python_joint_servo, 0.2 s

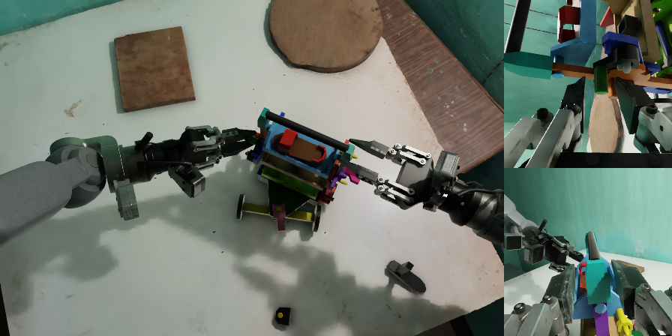R joints -36 30 -18 111 57 9 -25, 453 3 254, 38 93 1, 93 -38 1, 37. L joints -48 -34 127 -90 20 -37 -48, 500 166 177, 36 -91 -20, -26 10 -96, 28. Camera 183 140 922, 33 2 -94, 6 -100 0
right.servo_j([-0.626, 0.527, -0.313, 1.929, 0.992, 0.153, -0.435])
right.gripper.move(0.037)
left.servo_j([-0.835, -0.602, 2.225, -1.570, 0.349, -0.650, -0.846])
left.gripper.move(0.028)

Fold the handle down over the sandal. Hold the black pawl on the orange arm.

right.servo_j([-0.625, 0.527, -0.313, 1.929, 0.992, 0.152, -0.435])
right.gripper.move(0.035)
left.servo_j([-0.839, -0.605, 2.232, -1.570, 0.347, -0.649, -0.851])
left.gripper.move(0.027)
